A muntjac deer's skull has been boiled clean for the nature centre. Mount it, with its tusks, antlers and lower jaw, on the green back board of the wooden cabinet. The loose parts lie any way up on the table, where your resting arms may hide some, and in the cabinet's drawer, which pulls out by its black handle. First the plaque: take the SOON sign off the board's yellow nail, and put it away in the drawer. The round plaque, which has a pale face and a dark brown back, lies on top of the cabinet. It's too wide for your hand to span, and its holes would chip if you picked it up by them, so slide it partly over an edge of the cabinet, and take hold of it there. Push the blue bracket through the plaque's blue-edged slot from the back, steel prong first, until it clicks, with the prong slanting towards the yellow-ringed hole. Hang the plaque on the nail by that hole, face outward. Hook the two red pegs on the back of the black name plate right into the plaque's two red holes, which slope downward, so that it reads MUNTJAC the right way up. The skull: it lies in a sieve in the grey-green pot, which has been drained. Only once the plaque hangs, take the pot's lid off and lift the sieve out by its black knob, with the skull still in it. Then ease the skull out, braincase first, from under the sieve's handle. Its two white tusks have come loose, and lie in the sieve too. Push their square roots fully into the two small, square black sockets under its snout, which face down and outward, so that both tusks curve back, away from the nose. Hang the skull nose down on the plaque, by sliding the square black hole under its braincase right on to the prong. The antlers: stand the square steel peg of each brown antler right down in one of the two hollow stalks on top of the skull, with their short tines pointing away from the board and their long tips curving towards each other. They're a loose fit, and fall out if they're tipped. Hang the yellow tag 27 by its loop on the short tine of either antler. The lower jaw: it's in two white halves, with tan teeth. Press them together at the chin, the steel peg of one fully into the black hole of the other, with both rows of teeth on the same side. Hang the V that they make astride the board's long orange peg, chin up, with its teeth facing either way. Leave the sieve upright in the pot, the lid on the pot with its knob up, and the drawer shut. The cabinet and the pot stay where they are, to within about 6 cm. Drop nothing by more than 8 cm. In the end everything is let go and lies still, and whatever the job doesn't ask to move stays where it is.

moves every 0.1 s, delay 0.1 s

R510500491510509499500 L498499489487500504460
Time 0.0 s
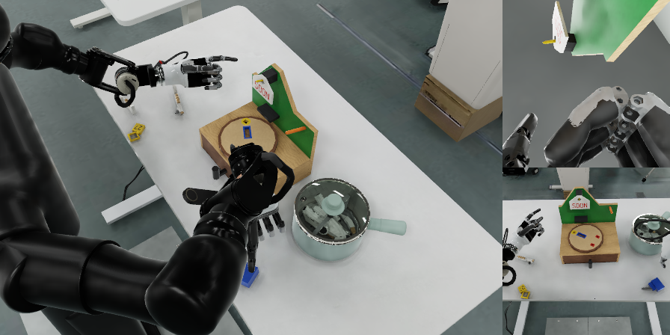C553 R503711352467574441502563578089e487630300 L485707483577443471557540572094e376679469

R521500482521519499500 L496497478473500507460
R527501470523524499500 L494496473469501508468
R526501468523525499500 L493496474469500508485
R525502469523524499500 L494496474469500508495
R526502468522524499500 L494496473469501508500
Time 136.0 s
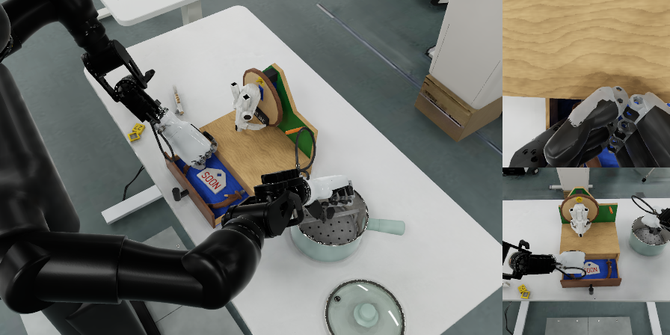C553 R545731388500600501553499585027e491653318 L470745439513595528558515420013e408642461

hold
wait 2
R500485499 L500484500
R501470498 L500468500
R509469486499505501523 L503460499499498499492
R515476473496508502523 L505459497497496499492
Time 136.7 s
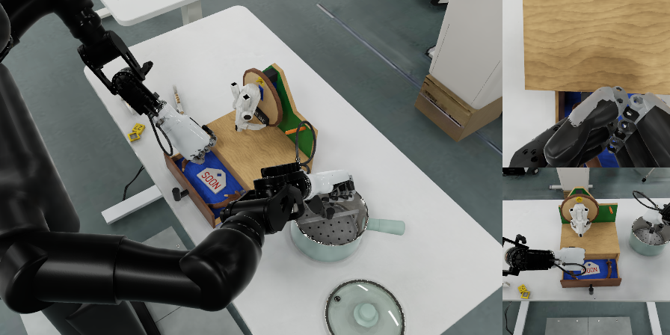C553 R545725387499600500554500584034e492649315 L469738438513595528559515421013e406636462

R519488460495510503512 L512456491493491498492
R522497454495511503505 L518453488490487498492
R522508444497509501500 L523451480486483498492
R520514442500507499500 L528449477484479497492
R517522434501505498500 L529449475483478497492
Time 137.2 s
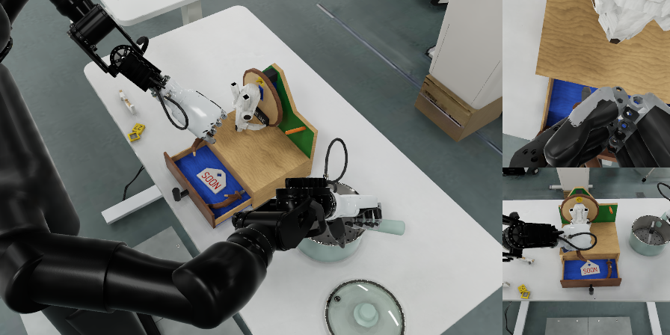C553 R555722365495600495566507575048e491645307 L478714432510599512577500436013e402624462

R515526433503503497500 L528450475482478497492
R512527436503502498500 L529450474482478496492
R511525442502502498500 L530450474483478497492
R505515466 L530450473483478497492
R500506486 L530449473483478497492
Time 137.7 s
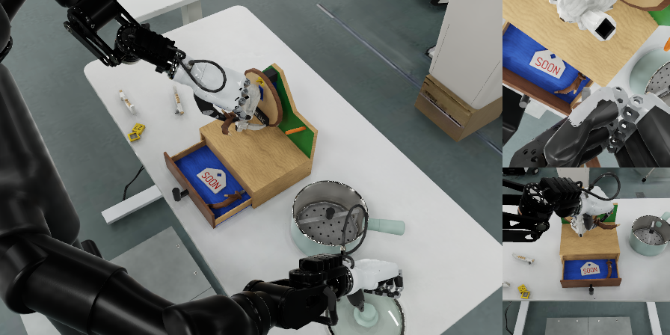C553 R562733338500600500569500573048e487649294 L493688420516598484596481479013e404619457

L516471483490488498492
L504491493498498499492
hold
hold
hold
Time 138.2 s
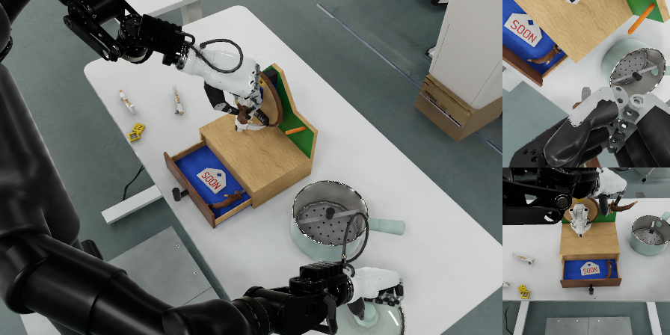C553 R562734336500600500569500572048e487650293 L499678414521595476597478496013e407618453

hold
R500511500
R500522500
R498525501
R498521501500500500500
R498512501501500500460
R498506500500500501460
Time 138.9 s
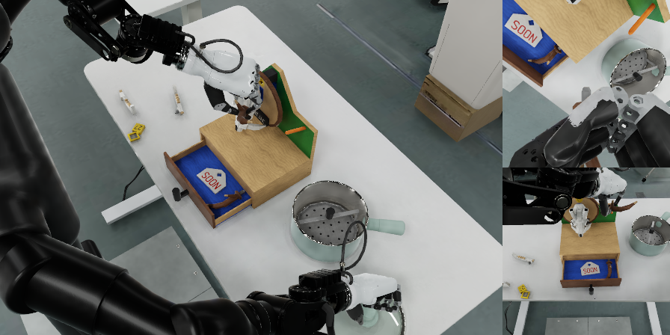C553 R563741336501600501569499572040e487654296 L499678414521595476597478496013e407618453

R499502500500501500473
R499502501500500500475
R499502501500500501475
R499502501500500501475
R499502501
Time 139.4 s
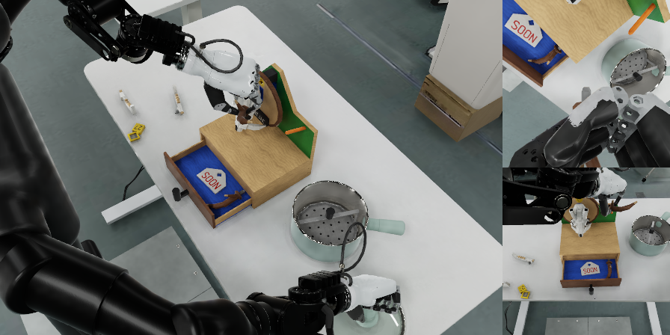C553 R563742335501600501569498572030e487655296 L499678414521595476597478496013e407618453

R498502501
R498502501
R498502501
R498502501
R498501501
R499501501
R499501500
hold
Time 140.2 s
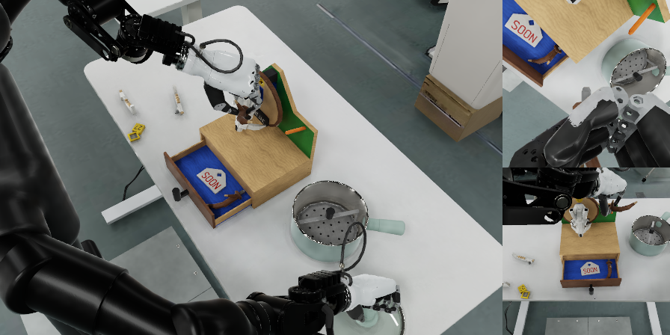C553 R563742336501600501569499572030e487654295 L499678414521595476597478496013e407618453

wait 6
R499488501
R499474501
R502461506
R505454511501501497490
R503446523501501497490
R501439530501500497490
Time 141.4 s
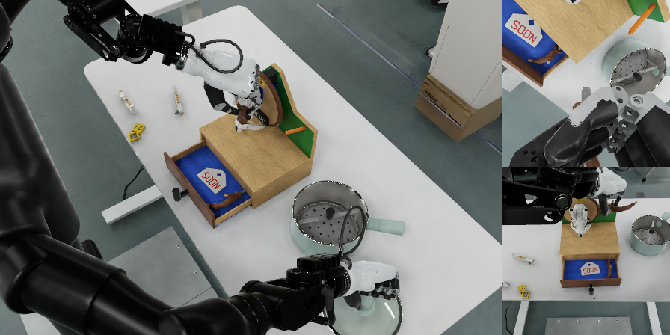C553 R559730339497600500569502572030e486646293 L499678414521595476597478496013e407618453

R500444536502499497490
R498453536502498497490
R494466540502497497490
R492474546502495498490
R488487552501493499490
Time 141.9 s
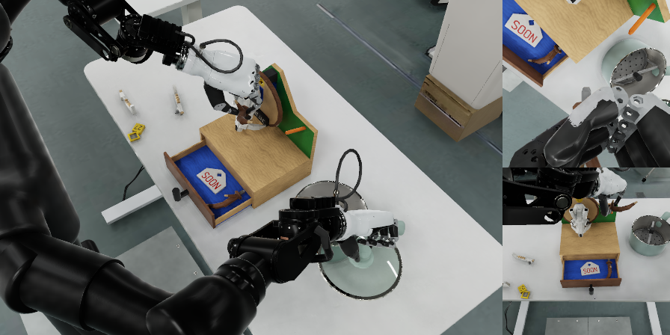C553 R556709356499600500568501574030e487639296 L499678414521595476597478496013e407618453

R486495557501492498490
R484504560501491498490
R483509559501491499490
R487512544501493499490
R492513530501496499490
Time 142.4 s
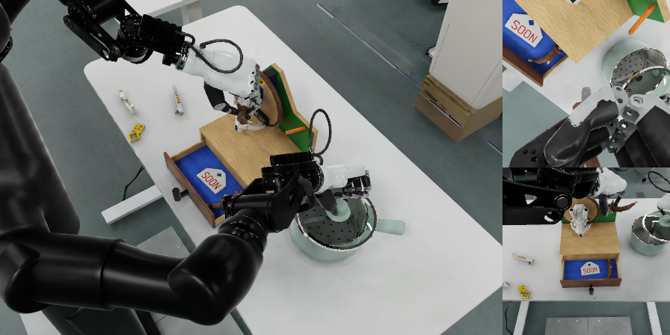C553 R548711382498600501557500582030e491642310 L499678414521595476597478496013e407618453

R499516514
R501518506
R502514501
R502509501
R503503502
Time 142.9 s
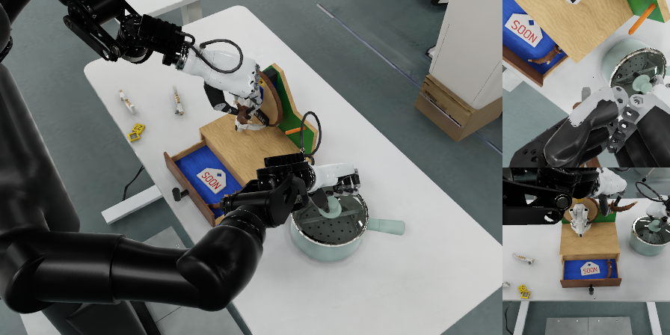C553 R546719387499600501555500584030e492646315 L499678414521595476597478496013e407618453

R501501501
hold
hold
R500501500500500499522
R500501500500500499522
R500501500500500500512
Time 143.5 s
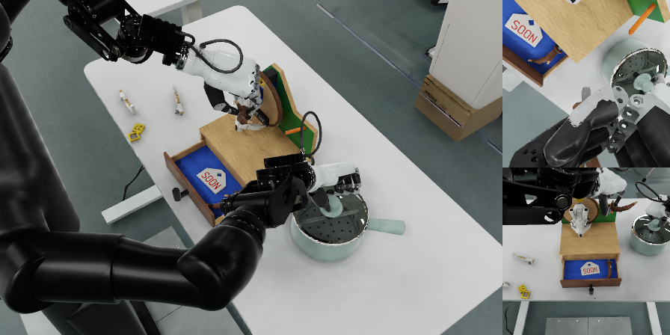C553 R546720388500600501555499583035e492647315 L499678414521595476597478496013e407618453

R502499501501500500505
R502499501
R501499501
R501498501
R501483501
R501469501
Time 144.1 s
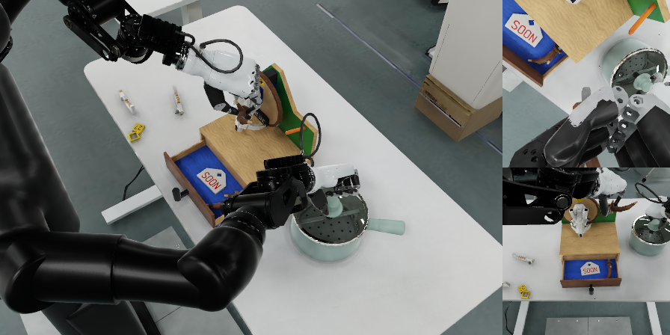C553 R546720387499600501555500584040e492647315 L499678414521595476597478496013e407618453

R498462501505505502486
R493464500508510506486
R484466499512516511495
R477466500515521516500
R476470498515522517500
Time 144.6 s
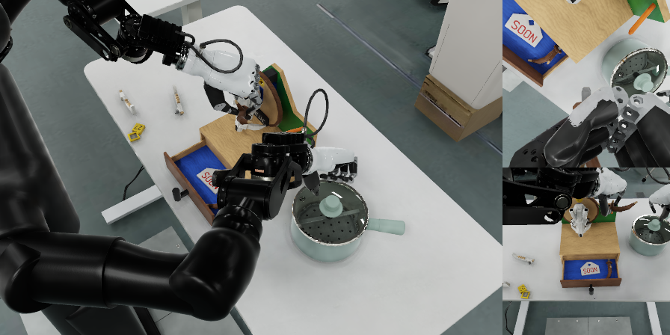C553 R538703389484597518569498572033e491640310 L499678414521595476597478496013e407618453

R476473497515522516500
R476475497515522516500
R476475498515522516500
R480462502517522513500
R481447509520522511500
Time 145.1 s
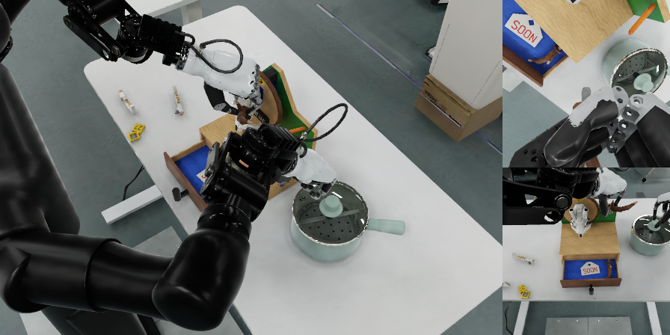C553 R522696387466579551591515539033e488630304 L499678414521595476597478496013e407618453

R479451508519521512500
R477457507518521513500
R474460506519523515500
R471459506520524516500
R475466508517521514500
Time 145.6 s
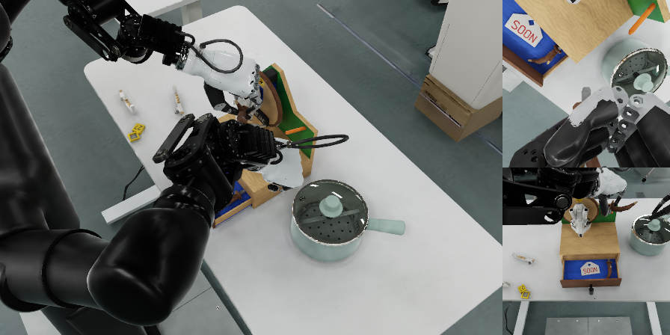C553 R507678389476546585592538505033e478611300 L499678414521595476597478496013e407618453

R479473511514517511500
R486489518508509506500
R493501524503504502500e498486527
R497504516e497487523
R499497508
